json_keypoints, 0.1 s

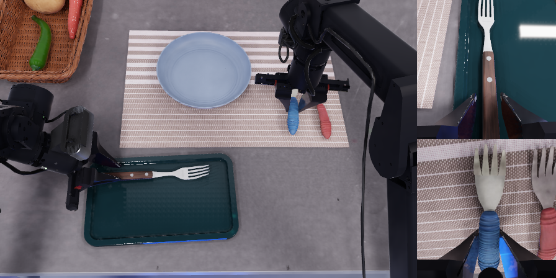R 428 -198 27, -8 1 -100, -12 -99 0, 21. L 295 145 28, 2 -70 -71, -100 -4 1, 25. Camera 0 3 699, 47 -4 -88, -3 -100 3
{"right": {"points": [437.4, -199.2, 146.3, 430.4, -178.3, 26.6, 425.6, -218.5, 26.7]}, "left": {"points": [292.2, 230.0, 113.4, 272.4, 144.6, 28.5, 317.2, 146.4, 28.0]}}

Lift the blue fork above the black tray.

{"right": {"points": [429.7, -190.1, 178.5, 420.6, -179.5, 58.9, 418.1, -199.3, 59.0]}, "left": {"points": [288.4, 232.9, 133.7, 269.5, 147.3, 48.8, 313.6, 149.4, 48.3]}}
